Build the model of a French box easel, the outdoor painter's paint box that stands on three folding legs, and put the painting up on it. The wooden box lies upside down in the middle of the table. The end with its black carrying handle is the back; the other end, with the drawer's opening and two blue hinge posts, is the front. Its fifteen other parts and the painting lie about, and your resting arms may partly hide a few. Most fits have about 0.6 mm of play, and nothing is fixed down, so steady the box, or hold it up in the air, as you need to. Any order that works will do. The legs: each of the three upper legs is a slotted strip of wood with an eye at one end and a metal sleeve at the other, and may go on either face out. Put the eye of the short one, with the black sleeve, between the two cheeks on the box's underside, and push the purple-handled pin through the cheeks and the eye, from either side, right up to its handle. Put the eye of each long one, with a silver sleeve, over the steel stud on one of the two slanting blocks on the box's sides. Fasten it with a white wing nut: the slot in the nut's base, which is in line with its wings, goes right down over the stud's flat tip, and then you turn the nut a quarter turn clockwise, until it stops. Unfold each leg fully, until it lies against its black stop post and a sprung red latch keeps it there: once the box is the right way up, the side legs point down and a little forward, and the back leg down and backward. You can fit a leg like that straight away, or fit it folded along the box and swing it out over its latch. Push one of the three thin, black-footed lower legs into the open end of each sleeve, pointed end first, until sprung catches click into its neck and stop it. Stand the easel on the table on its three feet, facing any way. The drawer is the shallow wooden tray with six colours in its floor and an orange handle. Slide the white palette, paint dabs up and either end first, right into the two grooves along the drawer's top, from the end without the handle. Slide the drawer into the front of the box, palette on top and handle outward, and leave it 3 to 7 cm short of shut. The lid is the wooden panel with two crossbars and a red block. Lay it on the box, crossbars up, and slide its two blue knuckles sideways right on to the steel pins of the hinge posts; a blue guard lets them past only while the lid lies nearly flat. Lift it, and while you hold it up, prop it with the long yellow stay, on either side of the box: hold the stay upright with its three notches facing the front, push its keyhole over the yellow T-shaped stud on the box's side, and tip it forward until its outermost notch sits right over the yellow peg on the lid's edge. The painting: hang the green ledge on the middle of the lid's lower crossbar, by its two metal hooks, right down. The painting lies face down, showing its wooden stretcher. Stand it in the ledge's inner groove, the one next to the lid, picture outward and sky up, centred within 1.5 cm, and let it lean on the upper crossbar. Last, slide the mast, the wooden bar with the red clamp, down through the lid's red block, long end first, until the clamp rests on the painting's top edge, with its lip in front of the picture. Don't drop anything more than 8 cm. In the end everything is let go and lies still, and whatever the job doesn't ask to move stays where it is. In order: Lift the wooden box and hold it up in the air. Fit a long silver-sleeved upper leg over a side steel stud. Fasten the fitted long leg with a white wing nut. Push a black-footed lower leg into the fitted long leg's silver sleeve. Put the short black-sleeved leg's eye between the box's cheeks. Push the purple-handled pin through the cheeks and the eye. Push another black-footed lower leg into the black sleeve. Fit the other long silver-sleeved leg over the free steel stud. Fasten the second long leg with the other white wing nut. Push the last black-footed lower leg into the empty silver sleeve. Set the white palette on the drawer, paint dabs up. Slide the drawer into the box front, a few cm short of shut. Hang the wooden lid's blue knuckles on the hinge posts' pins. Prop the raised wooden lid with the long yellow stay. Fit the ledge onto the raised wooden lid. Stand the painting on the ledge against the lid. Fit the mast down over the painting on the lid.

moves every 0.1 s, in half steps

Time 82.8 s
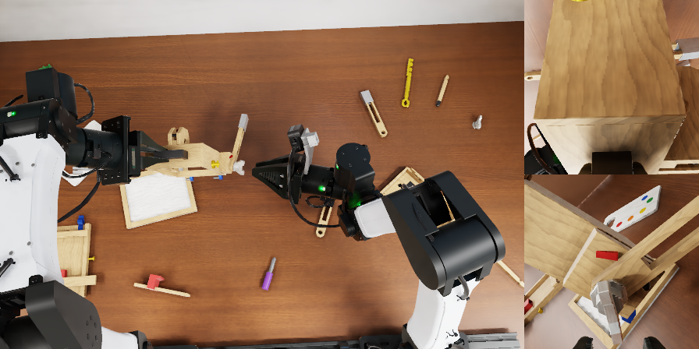C568 R496695328404512525526565571021 L459668321566572522498473596014

R519496491
R515498491
R509502491
R505502492
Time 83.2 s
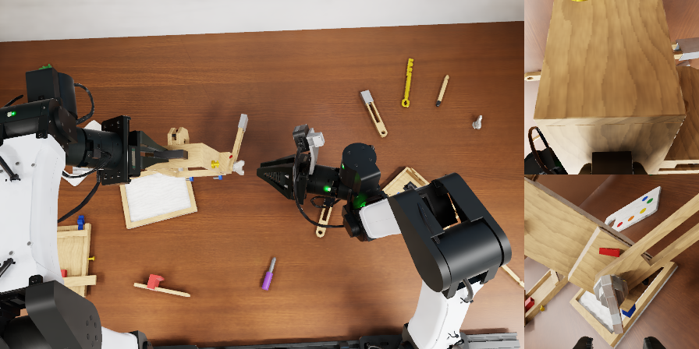C568 R498694327404511525526565572021 L459668321566572522498473596014

R504502494
R504502494
R504502494
R502502496
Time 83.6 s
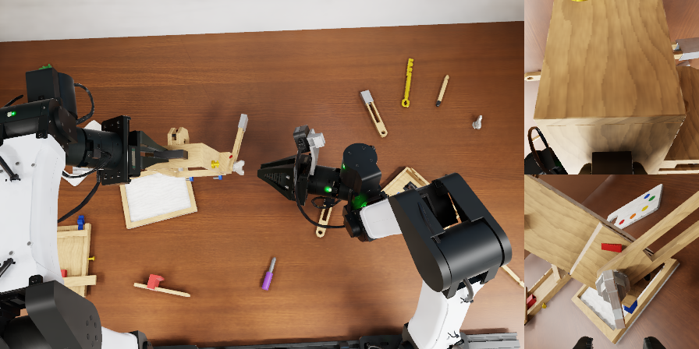C568 R499694327403511524525565572021 L459668321566572522498473596014

hold
hold
hold
hold
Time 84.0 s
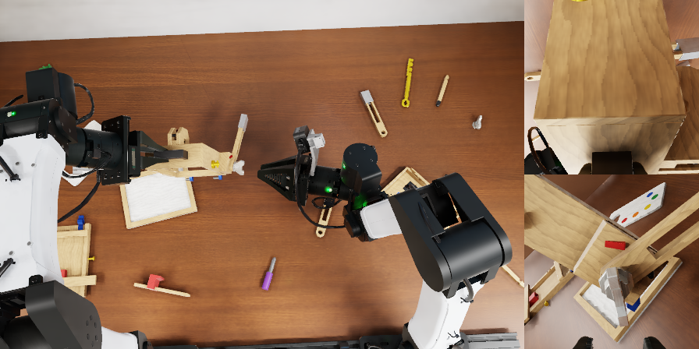C568 R499694326403511523524565572021 L459668321566572522498473596014

hold
R521488518500512494500 L506502506508508503490
R543476537499522488500 L515502511517518507490
R550464544505526490500 L515504513521520508490
R554460554511532485500 L519506515527528510490
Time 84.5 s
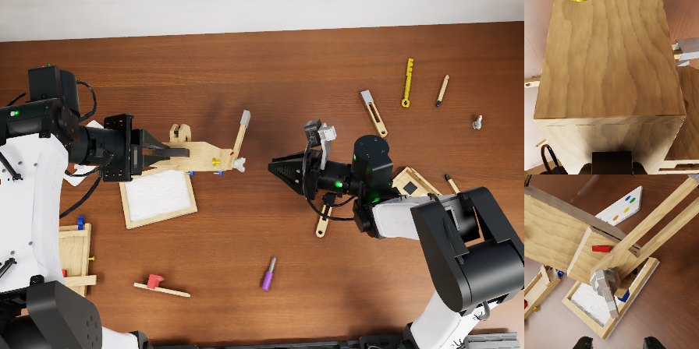C568 R505692329406518530534567567021 L460668323566572524503466594014

R561472558506536479500 L521510518531532512490
R548476553511530483500 L517512513525528510490
R554466556515532481500 L521516510525530512490
R564470555510536475500 L521522512527532514490
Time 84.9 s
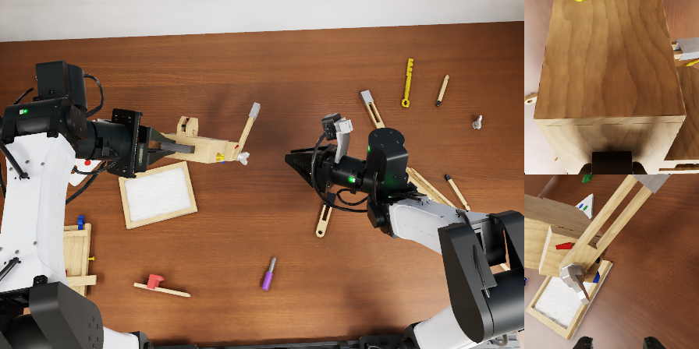C568 R514692333414529542550565558021 L462667326565571526517453587014

R552468550513530481500 L519522509521526510490
R558460550516530479500 L521528506521528510490
R569470543508532473500 L523530508523530512490
R557472538508528477500 L521528506519526511490
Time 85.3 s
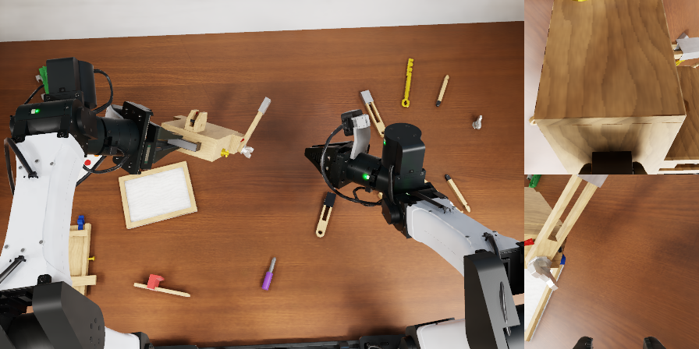C568 R524690337425540553565559548021 L465668329565571529529443576014

R561462537514528475500 L520528504519528513490
R572468529508530469500 L523532508523530514490
R562470525508526475500 L519530507519526513490
R566462525510524473500 L520530504519528513490
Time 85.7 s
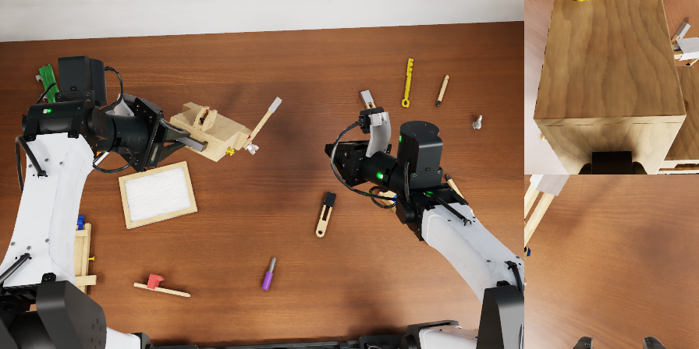C568 R534689337437549560577550539021 L468669330564571530540436565014

R575468512504526468500 L523530508523530514490
R565470513506522471500 L521530506521526512490
R569464511510522469500 L522530504521528512490
R574468498504522468500 L523530506523528514490
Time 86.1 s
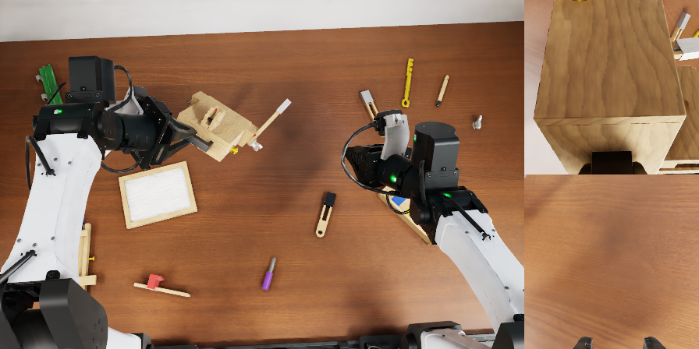C568 R544688333451560563587541529021 L470670333564570531550431552014

R568472499502520472500 L521528506521526512490
R568464499504520470500 L522528504521526512490
R573468486499520466500 L522530504523528514490
R569470485502518468500 L522528504521526512490
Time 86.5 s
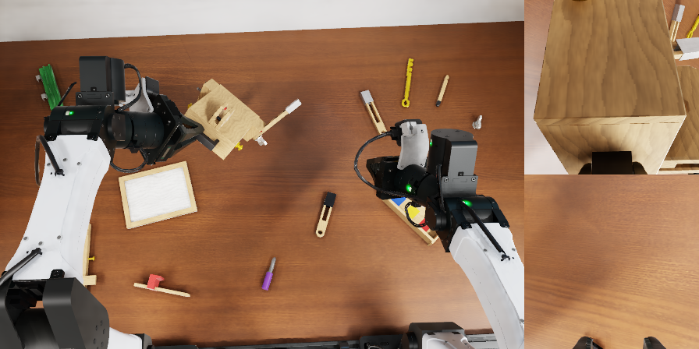C568 R554687327465570562594530519021 L473671334564569533559428536014

R571466485502518468500 L522528504521528514490
R572470474497518466500 L525528506523528514490
R568470473497516466500 L525528506523526514490
R568466469497514466500 L524528504523526514490
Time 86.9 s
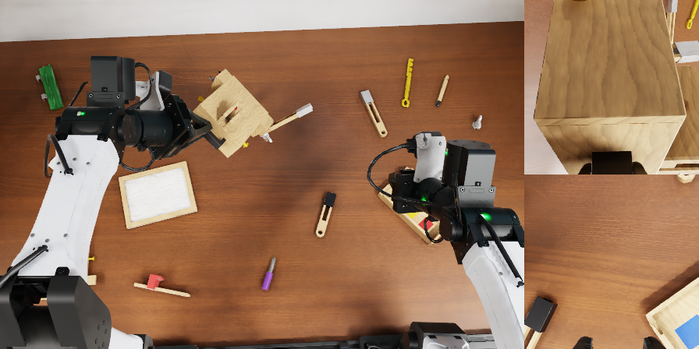C568 R563686319480578559598517511021 L476672336565568534566427520014

R567468463495514466500 L522528504523526514490
R567468461493514466500 L522526504523526514490
R559460510502516474507 L524528504525528514490
R553452558510518479507 L526528504527528516490
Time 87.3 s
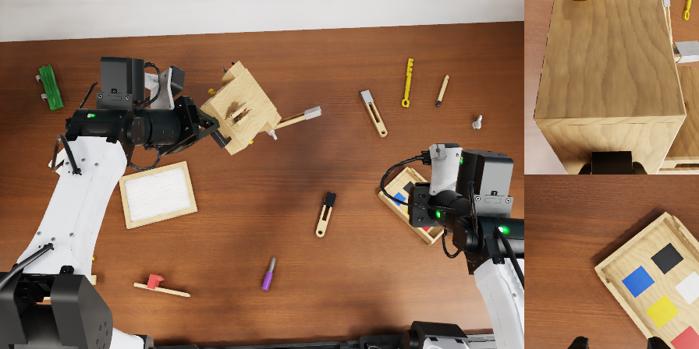C568 R571684314493583556600505505026 L480672338565566536571429503014

R544456575511518485500 L526528502523526514490
R542472581509518489500 L526526502523526514490
R545480587511520491500 L524526504525526516490
R543486587510522493500 L524526504525524516490
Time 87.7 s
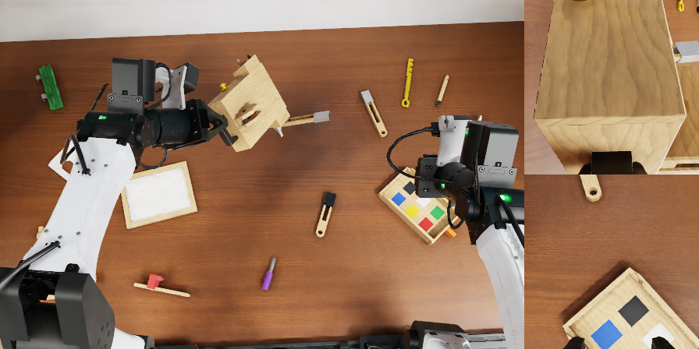C568 R576681326501580560600500499028 L483673339566565537573434485014

R543494585510522495500 L524526502525524516490
R543496589512524495500 L526526502525526516490
R543498585510522495500 L524526502525524514490
R545504585510524497500 L526524502527524514490
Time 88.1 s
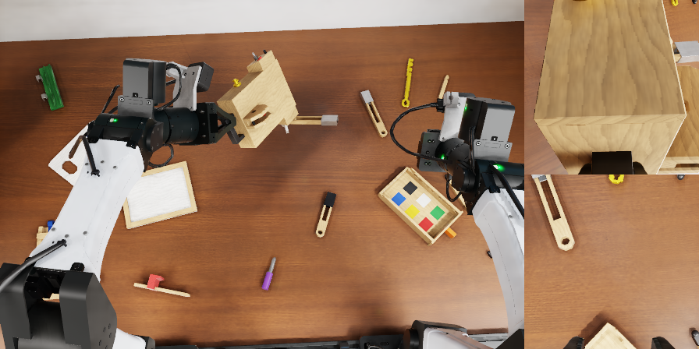C568 R581683338506577563600499491028 L487673340567563539574441469014

R547506587512524497500 L526526500527524516490
R544510583510524497500 L526524500525524516490
R544516581510522497500 L528522500525524516490
R548520583510524497500 L528522502527524516490
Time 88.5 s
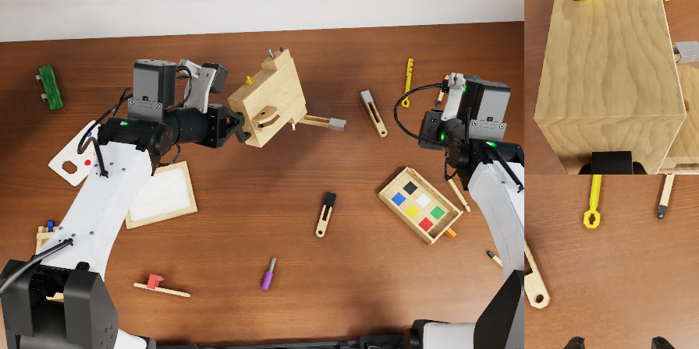C568 R586687351512574566599499484028 L491673341568561541573450453014

R548520577510524497500 L526524500527524516490
R548528575510524497500 L526524498527524516490
R548530577512524497500 L526524500527524516490
R546532573510522497500 L526522500527522516490
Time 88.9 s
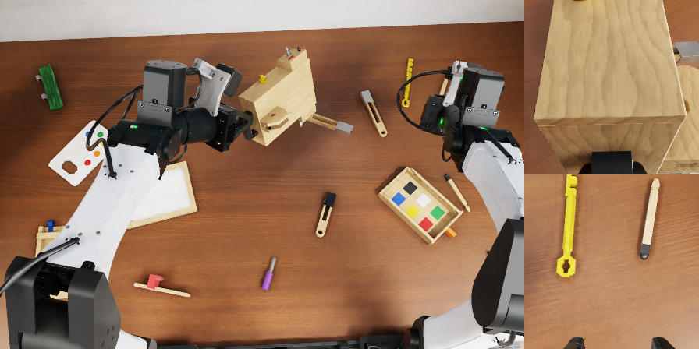C568 R592692362518571568597499476028 L495673342569559542569461439014

R547540569510522497500 L528524498527522516490
R549542570510524497500 L528524498529522516490
R547544565510524497500 L526522498527520516490
R544544557508522497500 L524522498525520514490
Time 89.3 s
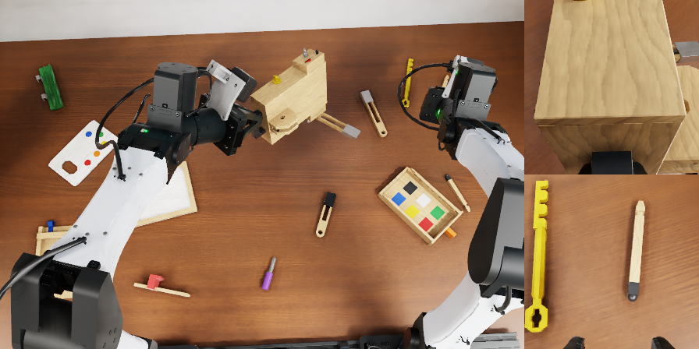C568 R598700371523568570595500469028 L499673342571556543564474428014

R540538547508520497500 L522522498523516514490
R537530541508518497500 L518522497519514513490
R533526536508516497500 L516522497515512511490
R529522534506514500500 L514522497513510511490
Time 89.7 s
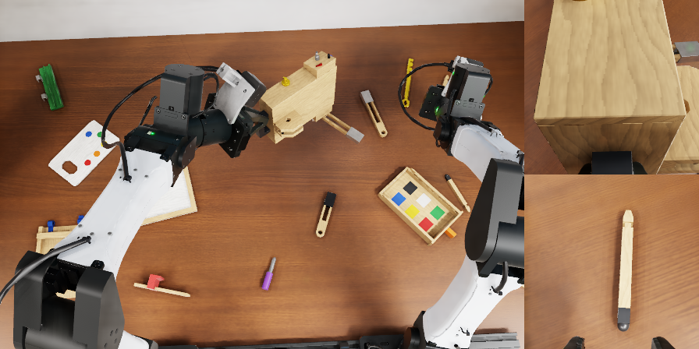C568 R601706376527566570593500464028 L501673342572555543560483422014

R524518530506514500500 L512520499513508509490
R522512526506512498500 L510522497511508507490
R518506521506510498500 L514520497513510509490
R517502517504510498500 L518520497515512511490
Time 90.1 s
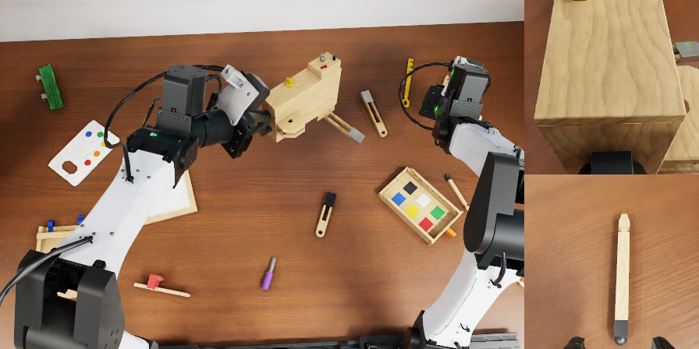C568 R602708377528565571593501463028 L502673342572554544557489419014

R515502515504510498500 L522518496519514511490
R515502515504510498500 L522518496521514510490
R515502515504510500500 L516520497517510511490
R513502515504508500500 L510522495509506509490
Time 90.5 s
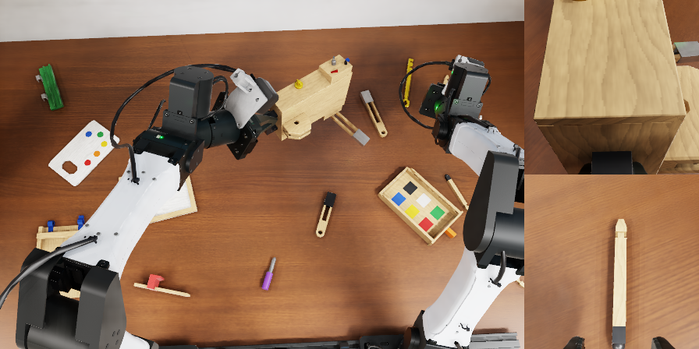C568 R603708378529564571592501462028 L505673342574552544553497415014

R511502511502506500500 L506522498505504508490
R508502505 L504520500504502506490
R504498504 L504520500
L504520498
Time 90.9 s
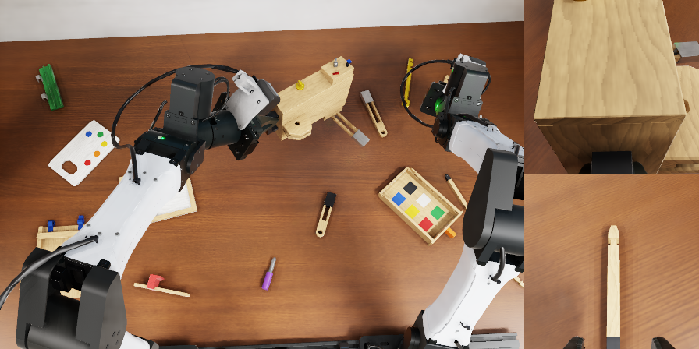C568 R604708379531564570591501459028 L505674342573552544552500415014

L504518498
L502512500
L500504502
hold
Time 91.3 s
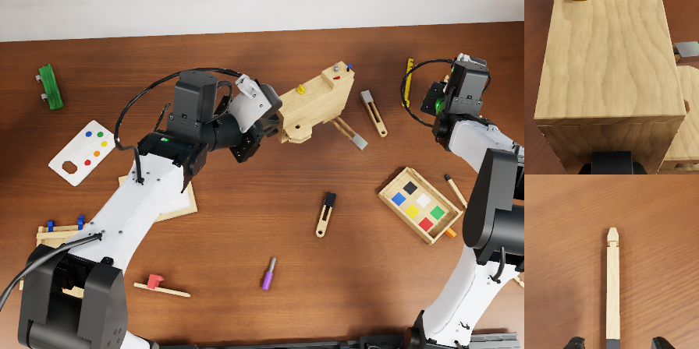C568 R604708379531564571591501459028 L506676341572553544552501414014

hold
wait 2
R505520516
R510536527
R510536521
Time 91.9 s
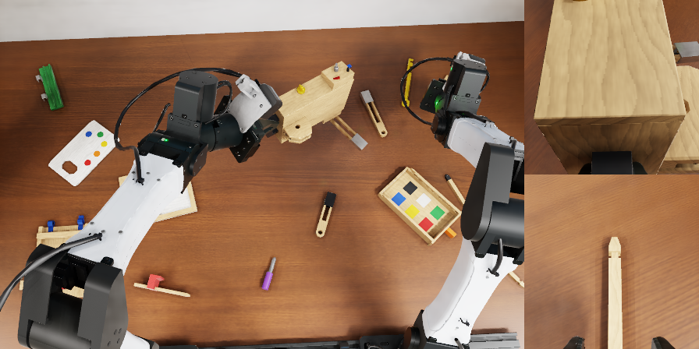C568 R605711382531564571591501459028 L505676341572553544552501414014

R507536517
R506522522
R506518524
R503520516
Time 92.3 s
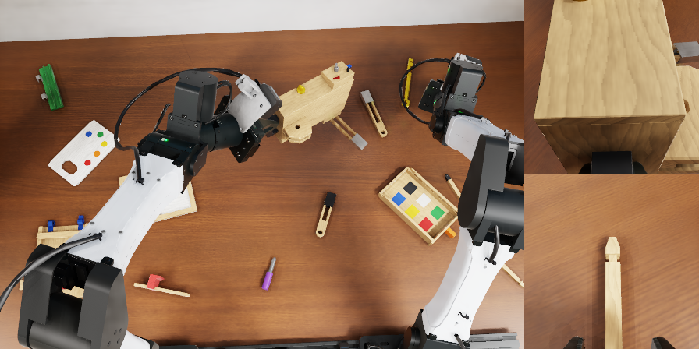C568 R607716385532564570591501458028 L505676341572553544552501414014

R503516512
R501514510
R501512510
R498510506
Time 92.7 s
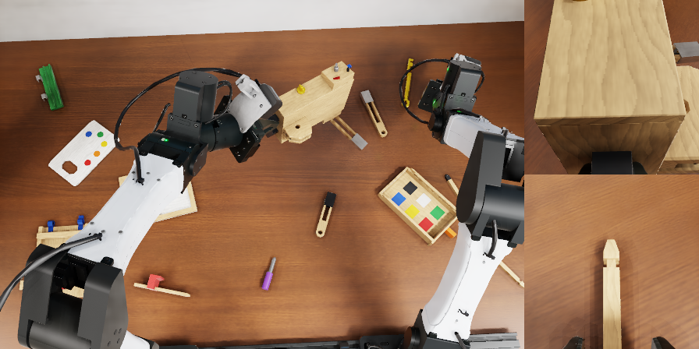C568 R608718387532564570591501458028 L505676341572553544552501414014

R498514506
R498516506
R498514506
R496510502
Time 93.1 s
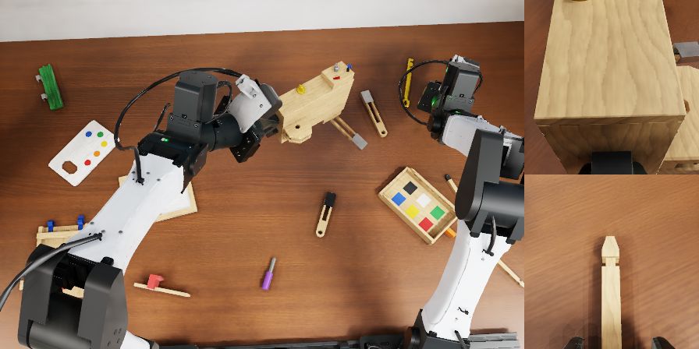C568 R608721387532564570591501458028 L505676341572553544552501414014

R496504502
R496500504
R496500502
R496500502
R496502500
R496502500
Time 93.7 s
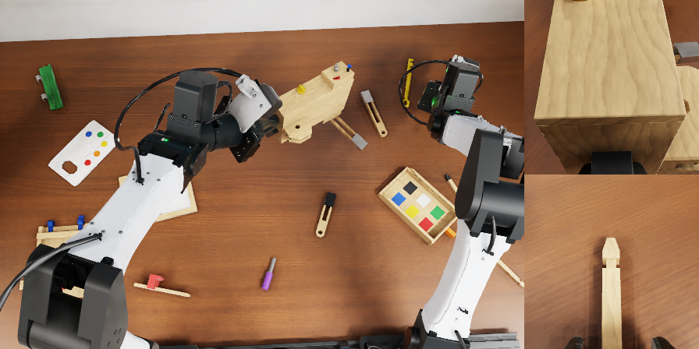C568 R608721387532564570591501458028 L505676341572553544552501414014

hold
hold
hold
hold
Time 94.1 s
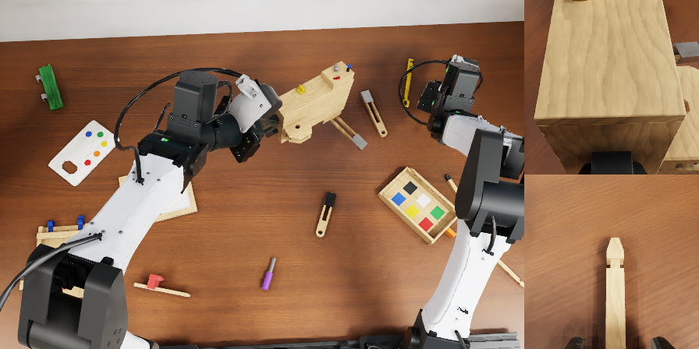C568 R608721388531564571591501459028 L505676341572553544552501414014

R500502500502500500473
R500502500502500500473
R500504496498500500491
R500506494498500500495
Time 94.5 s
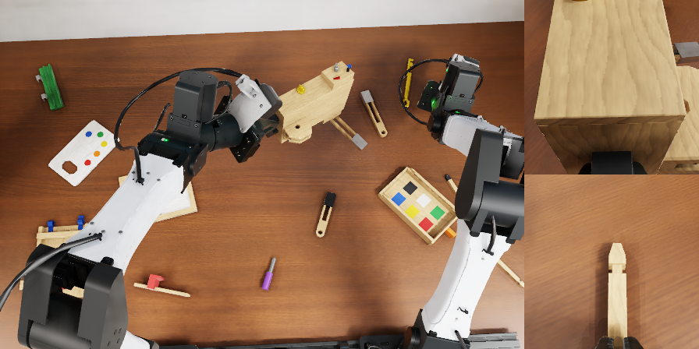C568 R608720388531562572591501459006 L505676341572553544552501414014

R500506494498500500495
R500506494498500500495
R500506494
R500506494
R500506494
R500506494
R500504496
R500504496
R500504496
R498504496
R500504496
R500504496
R498504496
R498504496
R500504496
R500504496
R498480496
R498456496
R491444485496486500495
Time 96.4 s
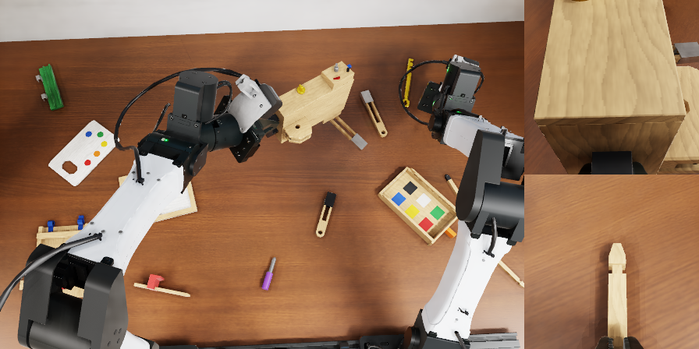C568 R608720386530565569592500460006 L505676341572553544552501414014

R482438475494472498495
R475444468496458498495
R468446468500450498495
R460448469504446498495
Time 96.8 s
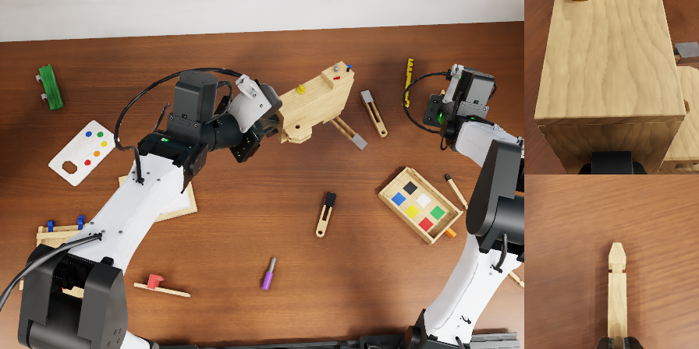C568 R605719376518572567597499476006 L505676341572553544552501414014

R453448467504444500495
R449450466508442499495
R447448464510442501495
R443448460514440501495
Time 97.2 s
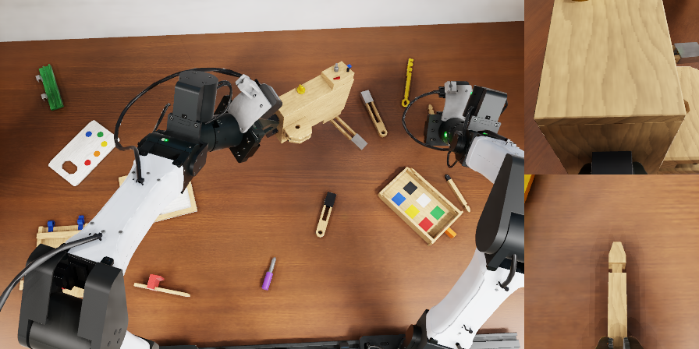C568 R598719366498575566600501501006 L505676341572553544552501414014

R441446458518440503495
R439442459522440504495
R437440457524442504495
R437436459528442504495
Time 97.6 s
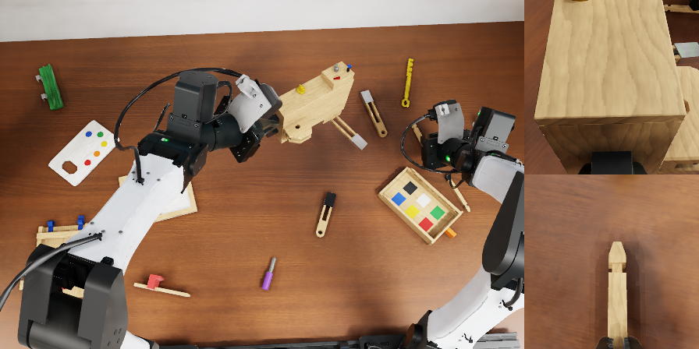C568 R589718354477574564596506528006 L506676341573553544552501414014

R435434457533444506495
R454438479530458504495
R454440477530460504495
R450438472533458506495
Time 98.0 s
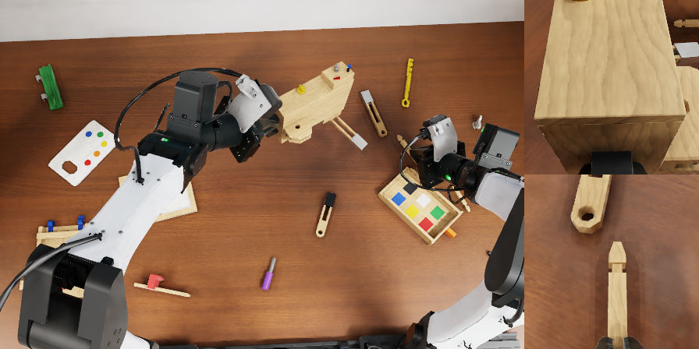C568 R581715345461568563588507547006 L506676341573553544552501414014

R458442479530466504495
R456440479533466506495
R456442477535466505495
R458442477535468505495
